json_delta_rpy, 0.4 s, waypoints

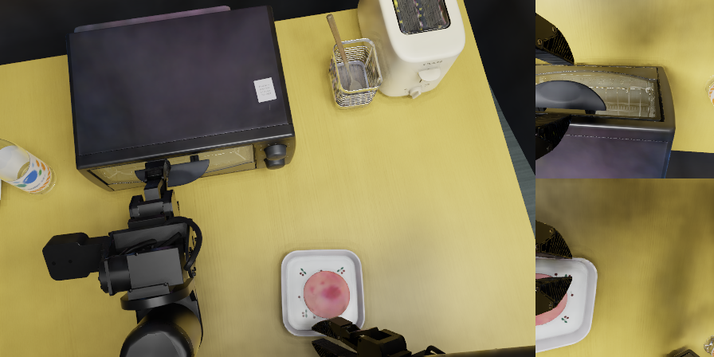R 104 -24 59, 36 52 -77, 93 -16 33, 20. L 369 176 192, 58 -1 -82, 82 -2 58, 56. Camera 162 57 977, 24 -5 -97, -19 -98 0

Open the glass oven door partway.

{"right": {"rotation": {"roll": 0.0, "pitch": 0.0, "yaw": 0.1}}, "left": {"position": {"x": -0.4, "y": -2.0, "z": 0.0}, "rotation": {"roll": 0.1, "pitch": 0.1, "yaw": -0.3}, "grip": 0.52}}
